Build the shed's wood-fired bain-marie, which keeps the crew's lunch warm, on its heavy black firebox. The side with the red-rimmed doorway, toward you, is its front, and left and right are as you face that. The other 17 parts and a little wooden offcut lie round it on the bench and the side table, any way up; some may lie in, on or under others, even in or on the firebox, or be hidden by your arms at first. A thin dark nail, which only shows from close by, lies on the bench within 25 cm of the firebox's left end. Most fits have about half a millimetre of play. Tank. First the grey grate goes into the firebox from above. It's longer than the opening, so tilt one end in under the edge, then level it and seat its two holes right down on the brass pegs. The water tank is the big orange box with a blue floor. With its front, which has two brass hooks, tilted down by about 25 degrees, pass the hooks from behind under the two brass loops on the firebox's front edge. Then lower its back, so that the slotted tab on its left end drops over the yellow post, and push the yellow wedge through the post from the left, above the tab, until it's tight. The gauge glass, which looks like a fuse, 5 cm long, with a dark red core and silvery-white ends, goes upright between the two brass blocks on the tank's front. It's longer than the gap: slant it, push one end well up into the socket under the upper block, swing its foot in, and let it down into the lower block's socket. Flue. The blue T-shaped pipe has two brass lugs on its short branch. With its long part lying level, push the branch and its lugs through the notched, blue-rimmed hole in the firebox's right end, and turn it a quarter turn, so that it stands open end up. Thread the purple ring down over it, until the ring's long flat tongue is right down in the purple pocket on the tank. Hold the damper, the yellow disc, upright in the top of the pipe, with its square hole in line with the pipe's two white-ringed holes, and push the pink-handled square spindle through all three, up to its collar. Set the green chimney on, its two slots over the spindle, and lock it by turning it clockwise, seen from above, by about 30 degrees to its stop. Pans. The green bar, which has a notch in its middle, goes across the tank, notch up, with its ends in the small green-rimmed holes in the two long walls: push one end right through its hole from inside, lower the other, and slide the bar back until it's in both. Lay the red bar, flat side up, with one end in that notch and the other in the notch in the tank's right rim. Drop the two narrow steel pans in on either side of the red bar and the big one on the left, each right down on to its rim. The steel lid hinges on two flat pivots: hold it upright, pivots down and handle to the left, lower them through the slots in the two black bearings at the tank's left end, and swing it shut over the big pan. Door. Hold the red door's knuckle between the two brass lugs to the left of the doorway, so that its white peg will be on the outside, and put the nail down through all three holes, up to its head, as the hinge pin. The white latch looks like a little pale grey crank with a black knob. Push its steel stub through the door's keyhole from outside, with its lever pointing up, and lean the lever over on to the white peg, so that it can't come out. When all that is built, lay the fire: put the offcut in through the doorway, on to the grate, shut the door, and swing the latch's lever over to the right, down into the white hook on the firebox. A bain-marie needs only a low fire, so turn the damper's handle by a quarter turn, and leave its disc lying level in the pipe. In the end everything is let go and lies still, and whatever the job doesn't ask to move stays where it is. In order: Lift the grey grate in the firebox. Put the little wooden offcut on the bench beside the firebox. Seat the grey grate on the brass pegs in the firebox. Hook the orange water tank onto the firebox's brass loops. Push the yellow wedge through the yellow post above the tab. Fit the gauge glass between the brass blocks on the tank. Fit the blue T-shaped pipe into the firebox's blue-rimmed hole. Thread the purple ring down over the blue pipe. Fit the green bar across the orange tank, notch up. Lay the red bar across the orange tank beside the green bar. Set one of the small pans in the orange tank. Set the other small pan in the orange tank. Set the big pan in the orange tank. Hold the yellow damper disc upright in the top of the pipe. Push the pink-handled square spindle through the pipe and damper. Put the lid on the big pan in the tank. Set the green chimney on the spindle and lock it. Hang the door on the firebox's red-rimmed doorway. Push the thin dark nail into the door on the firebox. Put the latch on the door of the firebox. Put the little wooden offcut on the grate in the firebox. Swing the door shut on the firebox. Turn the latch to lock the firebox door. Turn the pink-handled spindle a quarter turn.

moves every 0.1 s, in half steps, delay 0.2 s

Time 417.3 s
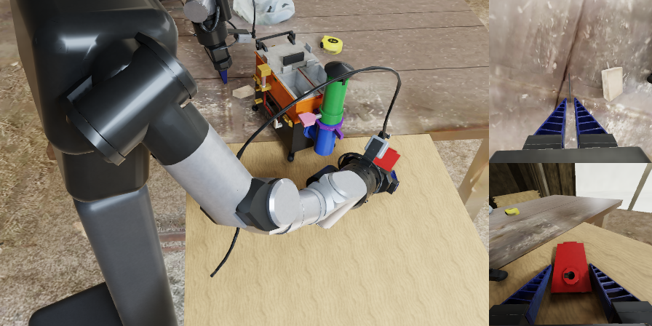C546 R585722460554536576580507440076e504654375 L485723548523597508535500406017e427605538

hold
hold
R500500500500500500460 L502500500500500500484
R500500500500500500460 L502500500500500500484
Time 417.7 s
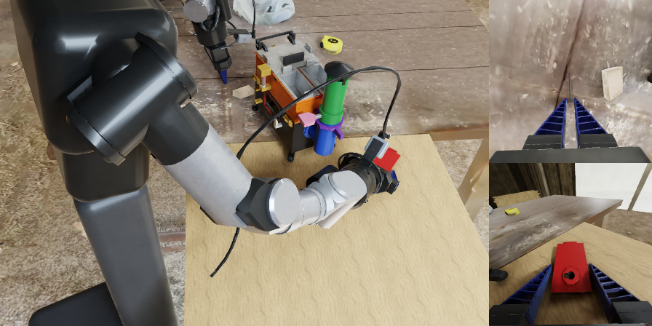C546 R585722460554536576580507440076e504654375 L485723548523597508535500406017e427605538

R500500500500500500460 L502500500500500500495
R500500500500500500460
R500500500500500500460
hold
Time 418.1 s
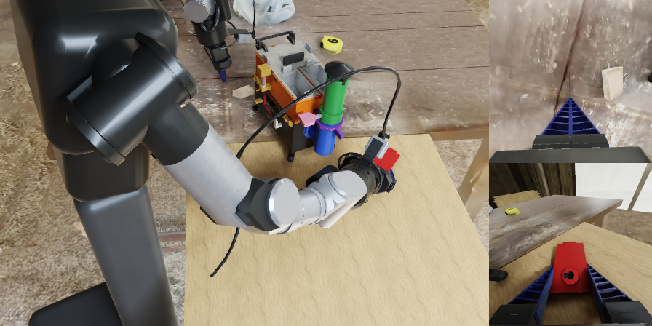C546 R585722460554536576580507440062e504654374 L485723548523597508535500406002e427605538

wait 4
R500484500 L500484500
R502470500 L500468500
R498462502 L502460502
R495462505 L502460500
R495478505 L502478498
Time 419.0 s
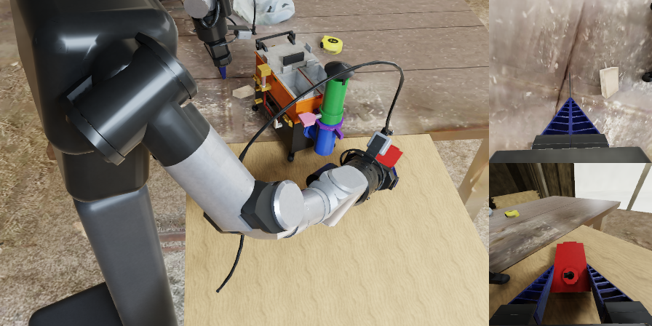C546 R586718460554537576579507440062e505653370 L485719548522597508535500406002e426603539

R495492507 L500494498
hold
hold
hold
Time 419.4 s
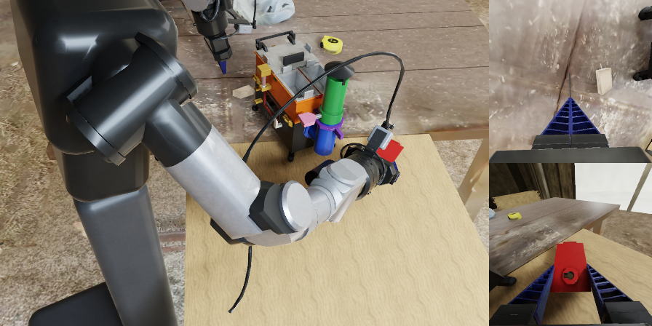C546 R586715460554537576580507440062e508651366 L485715548523597508535500406002e424600539

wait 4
L503488492490488497499
L506476481479476494499
L510468483475474493499
L510468483475474493499
L508470485477472493499
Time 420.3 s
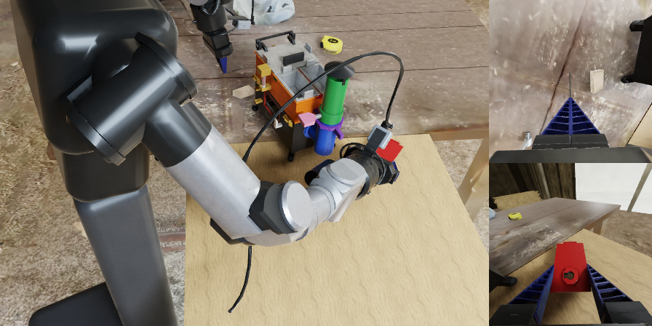C546 R585715460554536576580507440062e508651366 L486712544525597500545489411002e422599539

L508470483475474493499
L508470481475474493499
L508470483477472493499
L508472481475474493499
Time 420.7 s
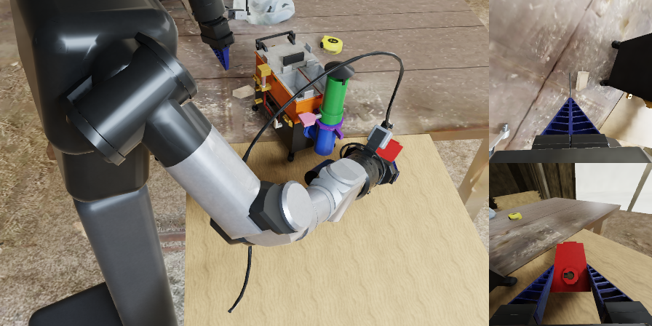C546 R585715460554536576580507440062e508651366 L488705540531594488560470426002e418597540

L508474479475474493499
L508474483475474495499
L508476479475474495499
L508476481475474493499
